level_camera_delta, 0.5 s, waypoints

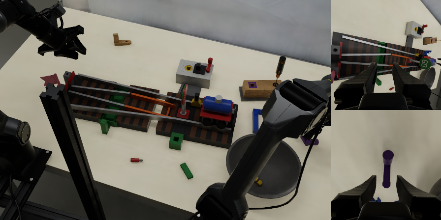R 415 895 646, -10 99 8, -56 1 -83, 35. L -255 753 823, 56 81 19, 83 -56 -6, 28. Camera 960, 0 78 63, 100 0 0

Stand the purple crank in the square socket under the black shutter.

R493538502499501502501 L500500500500500500501
